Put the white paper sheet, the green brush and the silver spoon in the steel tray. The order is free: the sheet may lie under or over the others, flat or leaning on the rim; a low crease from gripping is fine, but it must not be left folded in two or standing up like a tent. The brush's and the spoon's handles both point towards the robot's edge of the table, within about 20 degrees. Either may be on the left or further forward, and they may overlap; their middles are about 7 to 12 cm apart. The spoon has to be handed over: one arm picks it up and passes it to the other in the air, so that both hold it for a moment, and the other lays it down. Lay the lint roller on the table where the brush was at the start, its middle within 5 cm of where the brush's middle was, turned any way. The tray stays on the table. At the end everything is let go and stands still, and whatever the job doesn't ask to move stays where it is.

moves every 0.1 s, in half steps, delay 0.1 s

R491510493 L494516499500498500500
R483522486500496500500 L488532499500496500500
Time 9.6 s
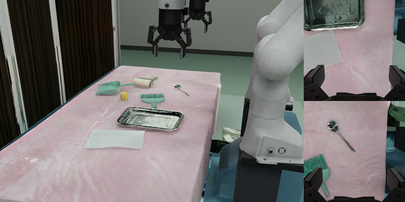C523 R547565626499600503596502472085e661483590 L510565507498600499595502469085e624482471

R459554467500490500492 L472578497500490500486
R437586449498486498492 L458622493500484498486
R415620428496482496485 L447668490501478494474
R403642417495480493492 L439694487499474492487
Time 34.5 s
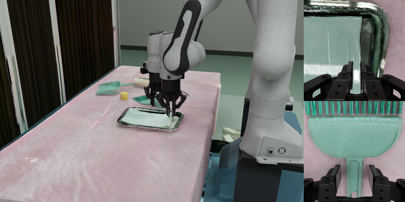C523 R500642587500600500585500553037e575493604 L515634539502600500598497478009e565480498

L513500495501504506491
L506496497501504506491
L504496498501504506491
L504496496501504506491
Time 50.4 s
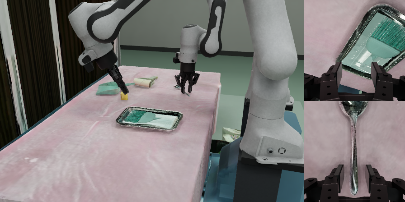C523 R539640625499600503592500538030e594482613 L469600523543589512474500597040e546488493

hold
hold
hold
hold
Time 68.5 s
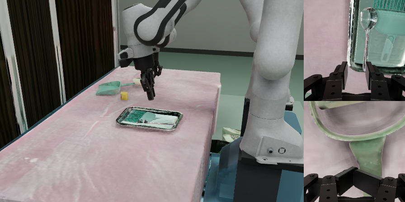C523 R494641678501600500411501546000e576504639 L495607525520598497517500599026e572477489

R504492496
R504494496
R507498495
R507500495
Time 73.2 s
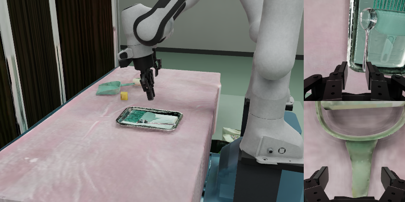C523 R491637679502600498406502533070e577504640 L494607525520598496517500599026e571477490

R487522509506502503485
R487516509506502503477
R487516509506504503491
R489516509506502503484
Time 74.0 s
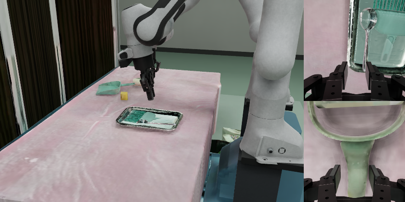C523 R490639679501600499406501534035e576506640 L494607525520598496517500599026e571477490

R495506506502500500469
R497504506502500500470
R497504506502500500470
R497504506
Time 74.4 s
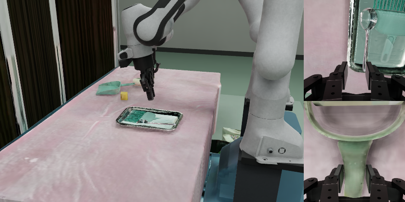C523 R490639679501600499406501535030e575506640 L494607525520598496517500599026e571477490

R497504506
R497504506
R497504506
R498504504
R498504504
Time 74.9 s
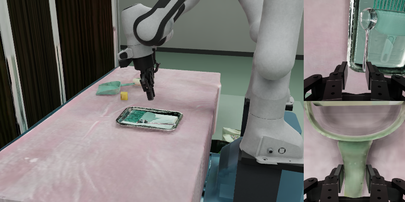C523 R490639679501600500406501535029e575506640 L494607525520598496517500599026e571477490

R500504502
R500504502
R500504502
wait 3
R502504500
R502504500
R502504500
R502488500
R502474500
R503430492
R504386482
R513366435
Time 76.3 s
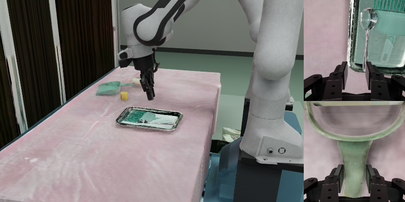C523 R488637681500600501406499535029e576504639 L494607525520598496517500599026e571477490

R527354384
R542384336
R560420303
R571450291496500496490
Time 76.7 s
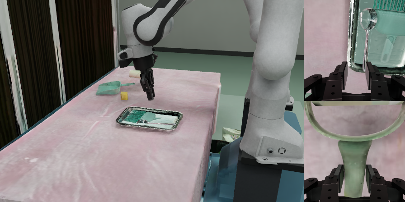C523 R486624669499600501406498534029e580497633 L494607525520598496517500599026e571477490

R573468291
R573472299
R570472307
R569478314
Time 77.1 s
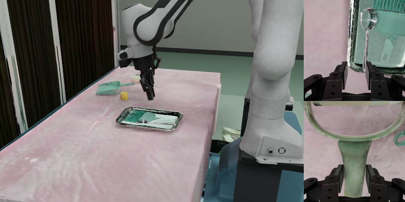C523 R492623635500600500406500533029e584489622 L494607525520598496517500599026e571477490

R568486322
R562516358
R556544396
R546556447
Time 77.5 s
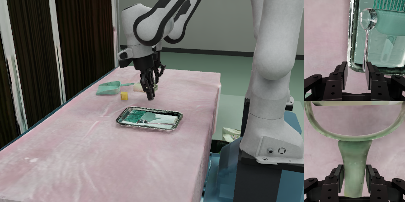C523 R496626610500600499406500534029e584487615 L494607525521598496517500599026e571477490

R534562484
R524552505
R517540510
R513524508
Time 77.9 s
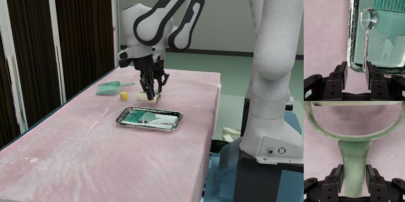C523 R499634608500600500406500534029e581490615 L494607525521598496517500599026e571477490

R510512501
R506504499
R506500499
R506496499
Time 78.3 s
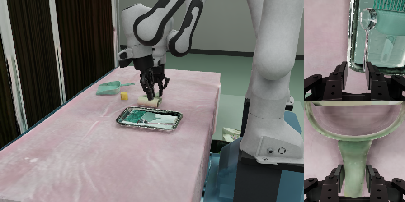C523 R500638608500600499406500534029e579492616 L494607525521598496517500599026e571477490

R506494501
R506492501
R506490501
R506490501
R508490501
R508490501
R508490503
R508490503
R508490503
R508490503
R508490503
R508492503
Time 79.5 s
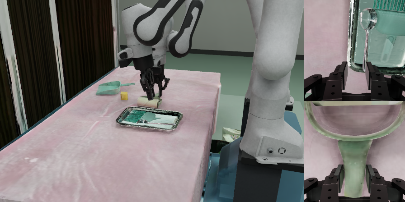C523 R500638608500600500406500534029e578492616 L494607525520598496517500599026e571477490

R508494501
R508498499
R506500499
R504502498
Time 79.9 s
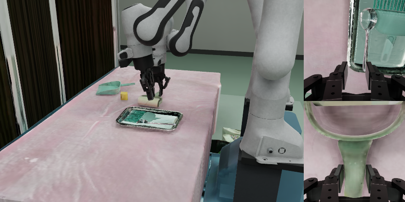C523 R501638608500600500406500534029e579491615 L494607525520598496517500599026e571477490

hold
hold
hold
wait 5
R496502500498500500522
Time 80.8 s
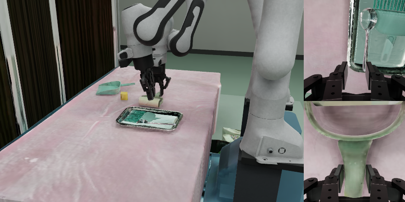C523 R501638608501600500406500534029e579491615 L494607525520598496517500599026e571477490

R496500500498500500522
R496500500498500500522
R496498500498500500516
R496486500498500500505
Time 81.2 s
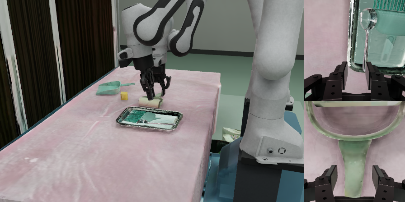C523 R501638608501600500406500534049e579491615 L494607525520598496517500599026e571477490

R496476500
R500440502
R504408504
R507378511
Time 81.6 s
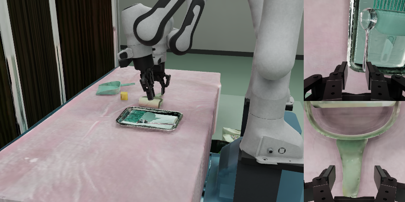C523 R500634608500600501406500535052e582489615 L494607525520598496517500599026e571477490

R512358517
R516368522
R520386520
R521424512
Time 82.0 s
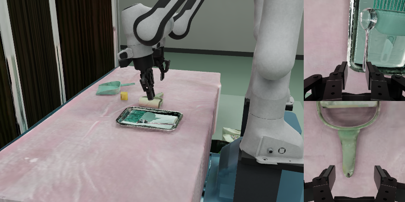C523 R499613612500600501406499535052e594482610 L494607525520598496517500599026e571477490

R520454504
R519482496494496497500
R517498492494496497500
R515504490494498497500
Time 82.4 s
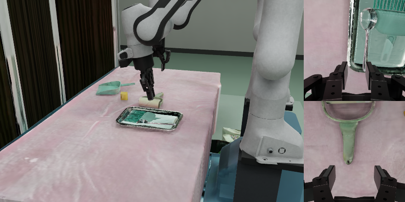C523 R500607614500600502406499535052e599479607 L494607525520598496517500599026e571477490

R513504489494498497500
R511502491494498497500
R511502491494498497500
R509502493
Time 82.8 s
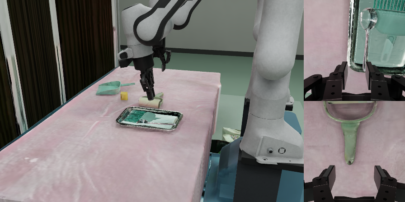C523 R501607614500600502406500535052e599479607 L494607525521598496517500599026e571477490

R506500497
R504500498
hold
hold
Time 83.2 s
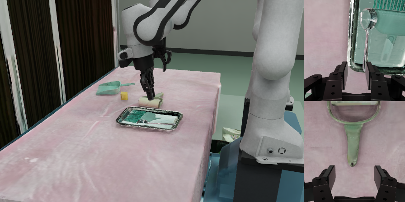C523 R502608613501600500406501534052e599479608 L494607525521598496517500599026e571477490

hold
hold
hold
hold
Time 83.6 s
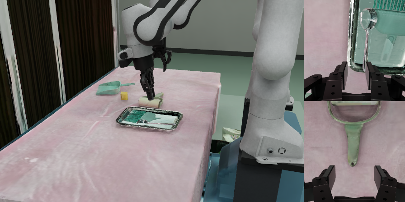C523 R502608613501600500406501534052e600479607 L494607525521598496517500599026e571477490

hold
hold
hold
hold
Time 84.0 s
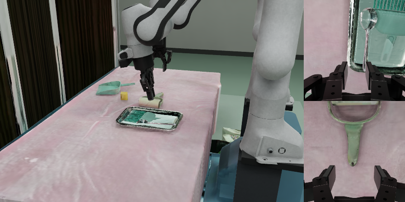C523 R502608613501600500406501534052e600479607 L494607525521598496517500599026e571477490

hold
hold
hold
hold
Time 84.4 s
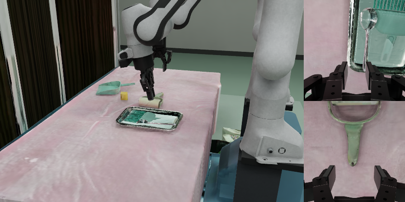C523 R502608613501600500406501534052e600479607 L494607525521598496517500599026e571477490

done
